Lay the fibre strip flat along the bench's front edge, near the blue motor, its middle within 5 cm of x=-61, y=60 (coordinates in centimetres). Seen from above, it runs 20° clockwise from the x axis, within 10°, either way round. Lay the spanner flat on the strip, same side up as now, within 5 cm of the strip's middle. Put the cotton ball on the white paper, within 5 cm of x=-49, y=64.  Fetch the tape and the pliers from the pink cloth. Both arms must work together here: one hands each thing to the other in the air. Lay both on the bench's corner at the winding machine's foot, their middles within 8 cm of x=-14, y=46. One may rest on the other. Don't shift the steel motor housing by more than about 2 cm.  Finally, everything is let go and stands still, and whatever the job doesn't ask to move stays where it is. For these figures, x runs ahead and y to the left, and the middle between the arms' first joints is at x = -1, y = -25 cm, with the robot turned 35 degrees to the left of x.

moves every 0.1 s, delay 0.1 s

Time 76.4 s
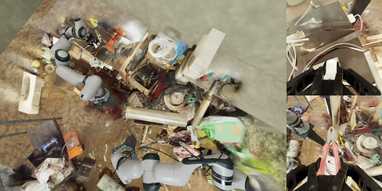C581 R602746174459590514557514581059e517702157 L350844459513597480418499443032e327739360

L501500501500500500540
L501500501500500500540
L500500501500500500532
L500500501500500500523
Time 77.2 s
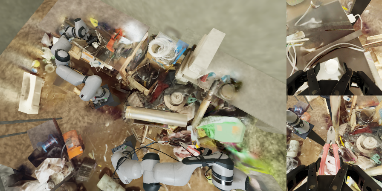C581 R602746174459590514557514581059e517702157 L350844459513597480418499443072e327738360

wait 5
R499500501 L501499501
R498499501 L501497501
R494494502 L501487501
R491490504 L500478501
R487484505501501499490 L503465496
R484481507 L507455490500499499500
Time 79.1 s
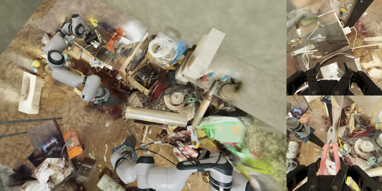C581 R592732178461591516558510581059e508693156 L357821451509598483418498442072e325722349

R484486508 L519476464503498500500e492475464
R484486508 L520474463503498500500e494475462
R483484509500503500490 L523471461504497500500
R486487508499503499490 L518476468503498500500
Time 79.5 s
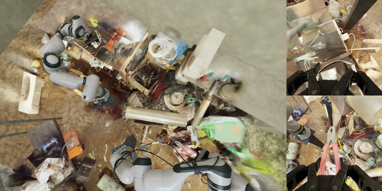C581 R587726180462591518558509581059e503689155 L363814441507599486419498441072e324714339

R485486509500503499490 L517475467503498500500
R484486510 L518473466503498500500
R483484512500503499490 L522469463504498500500
R486488509 L517475469504498500500
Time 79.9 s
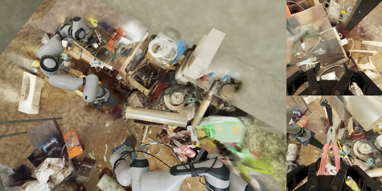C581 R583721182463591519559508580059e499687154 L368807432506599488420497440072e324708331

R485488510 L517474468504498501500
R485488511500503499490 L518474467504497501500
R483487513500503499490 L521470464504497500500
R487490511 L517475471504498500500
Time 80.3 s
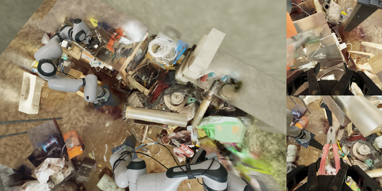C581 R578717185464591520560507580059e495685153 L373800424504599490421497439072e325703322

R486489512 L516474470504498500500
R486489513500503499490 L517473469504498500500
R484488515500503499490 L520469465504498500500
R488491512500503499490 L516474471503498500500
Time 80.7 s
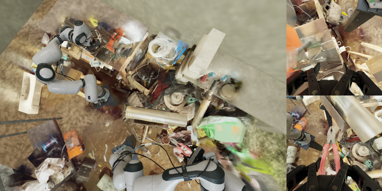C581 R574713188464591520560506580059e492683152 L377794417502600493421498438072e326700315

R487491513500503498490 L516472469503498500500
R487490514501503498490 L516470466503498500500
R486489516501503498490 L519466462503498500500
R491492514501503498490 L515471468503498499500
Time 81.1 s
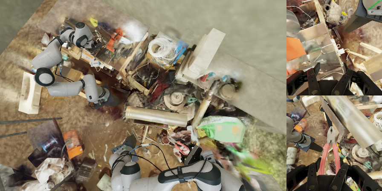C581 R568709192464591521560505580059e488681150 L383787408499600496422496437072e327698307

R491492514501504498490 L516469468503498498500
R491491515501504497490 L517467467502497497500
R490490517501504497490 L520463463501497496500
R493492515501504497490 L515469470502498496500
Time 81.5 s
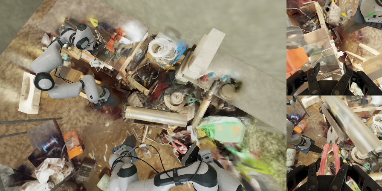C581 R564706194465591522561504579059e485680148 L388781402498600497423496436072e327698302

R492492516501504497490 L515467470501498496500
R492492516501504498490 L516466468499498495500
R490492518501504498490 L519461465498498495500
R494494516501504498490 L514467472499498495500
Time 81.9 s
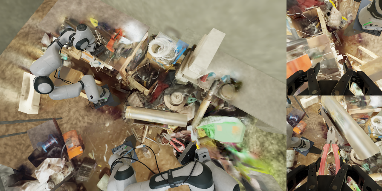C581 R559702199465591524561503579059e482678146 L395773393500600495424497435072e326700298

R493495517501504497490 L514465473499498495500
R493495518501504497490 L515463472498498495500
R491495520501503497490 L518458469497497494500
R494497517501503498490 L513463475499498495500
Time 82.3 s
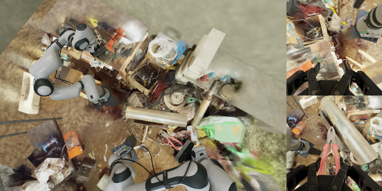C581 R555699202466591524562502579059e480678145 L400767387503600493424498435072e325701297

R493498519500503498490 L514462475498498495500
R493499520500504498490 L516461472498498495500
R492499523501504498490 L520457469497498494500
R495500519501504498490 L515463474498499495500
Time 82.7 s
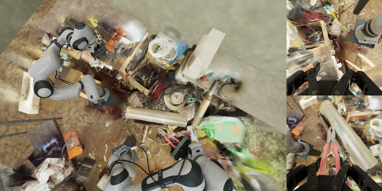C581 R550697207467591524562502579059e477677144 L406758380507599489426498433072e325701296

R494500520501504498490 L516462474498499495500
R493501521501504498490 L517460472497498495500
R491502524501503498490 L520456468496498495500
R495503520501503499490 L515462473498499496500
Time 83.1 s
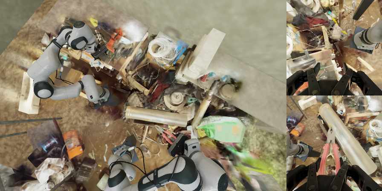C581 R546696211467591525562501579059e475677143 L411751374510599487426499432072e325700296

R494503521500503499490 L515462473498499496500
R494503522500504499490 L516461471497499495500
R493503525501504498490 L519457468496498495500
R496502521501504498490 L513463474497499496500
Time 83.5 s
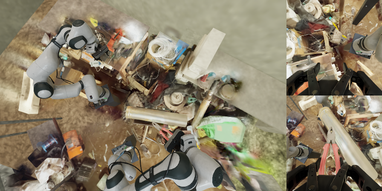C581 R541696216467591524562502579059e474676143 L418743368514598483427499431072e326700297

R495502521501504498490 L514462473498499496500
R494502521501504499490 L515461471497499496500
R492502524501504499490 L519457468496498496500
R496503521501503499490 L514464474497499497500
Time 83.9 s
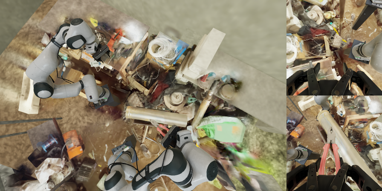C581 R537696221467591524562502579059e472676142 L424735361518596480428499431072e326699298

R495502523501503498490 L514463474497499497500
R495502524501504498490 L515462472497499497500
R493502526501504498490 L518458468496498496500e507493497
R496502521501504499490 L513464473498499497500
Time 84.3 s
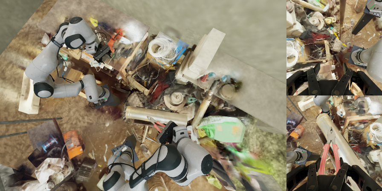C581 R532696226467591524562502579059e471676142 L430727355522595477429499430072e327698299

R495502522501504499490 L514464473498499497500
R495502523502504499490 L515462471497499497500
R493502526502504499490 L518458468496498497500
R496502522502504499490 L513465473497499498500
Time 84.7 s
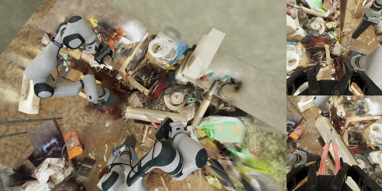C581 R528696231467592524562502579059e471676143 L436719348526593474430500429072e329696299

R495502523502503499490 L514466471497499497500
R494501525502504499490 L516467468496499496500
R492501528502504499490 L519464462496499496500
R495501523502504499490 L513470470497499496500
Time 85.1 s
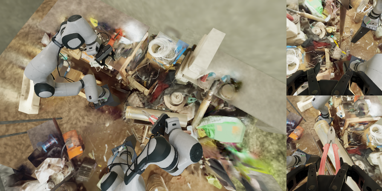C581 R523696237468592524562501579059e470676143 L442711340529591470431498428072e332694300

R495501524502504500490 L515472468498499496500
R495501525502504500490 L518473465497499495500
R493501528502504500490 L522472459496498494500
R496501525502504500490 L518476467498498494500
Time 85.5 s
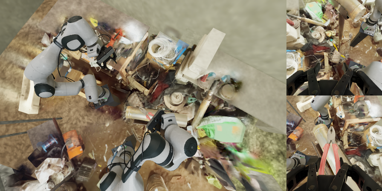C581 R519696241468592523562501579059e469676144 L447706333531589467431497428072e333693300

R495501526502503500490 L519477466498498494500
R495501528502504500490 L521476464497498493500
R494501531502504500490 L524475459496498493500
R497502528502504500490 L519479466497499494500
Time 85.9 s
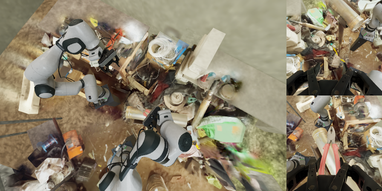C581 R513695246469592523562501579059e468676144 L455701323536586464432498427072e334692299

R496502529502503501490 L519480464497499494500
R496502530502504501490 L521479462497498493500
R495501533502504501490 L524477457496498492500
R497500530502504501490 L518481464497498494500
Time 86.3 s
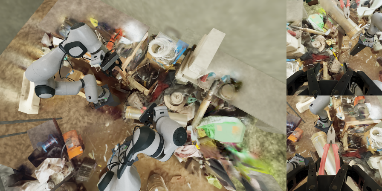C581 R509696250469592523562501579059e468676146 L462697314540583461432498426072e335692299

R497499531503503501490 L518482463497498494500
R496498533503504501490 L519481462496498493500
R495497535503504501490 L522479457496498492500
R498497532503504501490 L517483464497498494500
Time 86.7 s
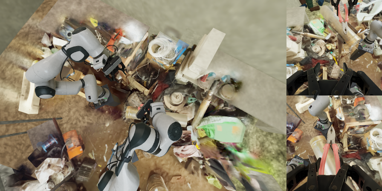C581 R505696254469592523562501579059e468676147 L468694306544580458433498426072e336691299

R499496531502503501490 L517483463497498494500
R500496531502503501490 L519481461496498494500
R500496531503504501490 L521480459496498493500
R501496529503504501490 L517482464497499494500
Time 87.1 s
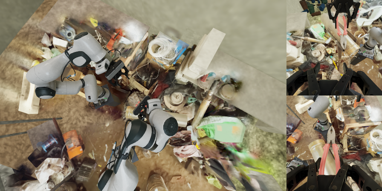C581 R501696259469592523562501579059e468676149 L475689296548576456434498425072e337690298

R502496527503504501490 L514484468497499494500
R504496524502503501490 L511484472497499495500
R505496524502503501490 L509485474497498495500
R506496523502503501490 L507486476498498495500
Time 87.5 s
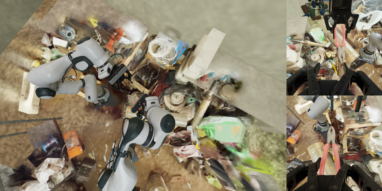C581 R499696261469592523562501579059e468676150 L480687290550573454434498425072e339689298

R506497522502503501490 L506486478498499496500
R506497521502504501490 L504487481499499496500
R507497519502504501490 L502489484499499496500
R507497519503504501490 L502488484499499496500
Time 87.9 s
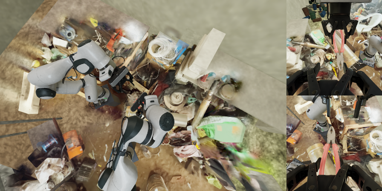C581 R498696263469592523562501579059e468676151 L483686286552571453435498424072e339688298

R507497519503503501490 L502488484499499496500
R507497520503503501490 L502488483499499497500
R507497520502503501490 L501489484499499497500
R507497519502503501490 L500489486499499497500
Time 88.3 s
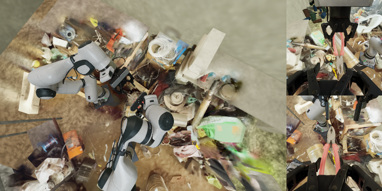C581 R498696263469592523562501579059e468676151 L484685284553570453435498424072e340688298

R508497519502503501490 L499489488500499497500
R508497518502503501490 L498490489
R508497517502504501490 L497490490
R508498516502503501490 L497490490
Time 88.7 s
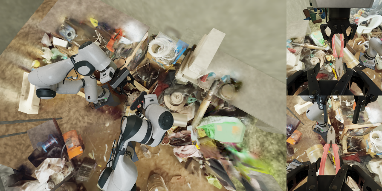C581 R498695265469592524562501578059e468677152 L484685284553570452435498424072e340688298

R507499511 L497490491
R505499506 L496491492
R502499502 L496494495
L497497498
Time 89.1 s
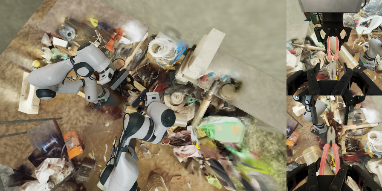C581 R500695269469592525564500577059e470677155 L484683281555569453435499424072e340688298

R498499498
R498499497 L500501502
R499500497 L501502502
R499501497 L501502502
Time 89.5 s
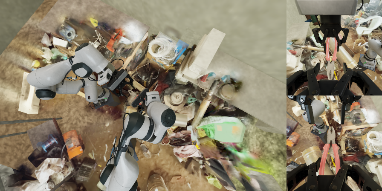C581 R500695269469592526564500577059e470677155 L483682281555569453435500424072e339689297

R499501497 L501502502
R499501497 L501502502
R499501497 L501502501
R499501497 L501502501
R499501497
R499502497
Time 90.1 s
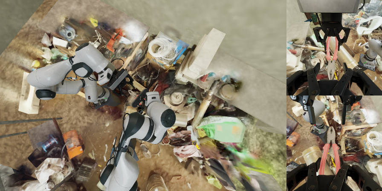C581 R500695269469592526564500577059e470677155 L484683281555569453436499423072e339689297

R499502497
R500502498
R500502499
hold
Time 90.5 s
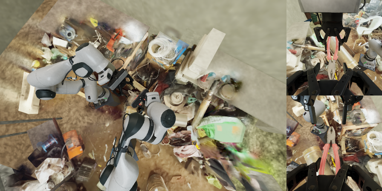C581 R500695268469592526564500577059e470677155 L484683281555569453436499423072e339689297

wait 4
L501501499
L502503498
L506508494
L509512492499500500500
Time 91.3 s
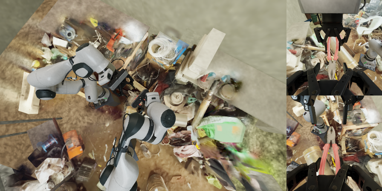C581 R500695268469592525564501577059e470677154 L484683281555569453436499423072e339689297

L513518488
L516522486499500499500
L512518489
L510517489
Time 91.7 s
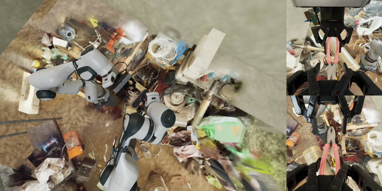C581 R500695268469592525564501577059e470677154 L488688278556568453436499423072e340688296

L508514490
L507513490
L507512490499501499500
L506511491
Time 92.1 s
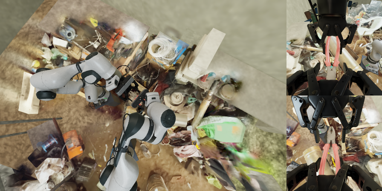C581 R500695268469592526564500577059e470677154 L491692275556568453436499423072e341688296

L505509492
L504508493
L504507492
L504506492
